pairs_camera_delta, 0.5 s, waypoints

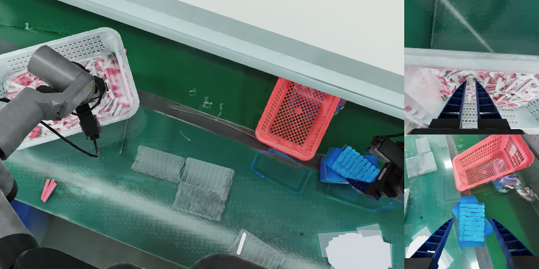R 375 75 1060, -47 -9 88, 60 -76 24, 85. L -299 -90 1178, -7 11 99, -92 37 -11, 20. Camera 1129, 0 -30 -95

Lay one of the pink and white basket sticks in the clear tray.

R: position x=+0 y=+0 z=+0 rotation rx=+0.1 ry=+0.0 rz=-0.1 grip=+1 | L: position x=+0 y=+1 z=+0 rotation rx=+0.0 ry=-0.1 rz=+0.1 grip=-17
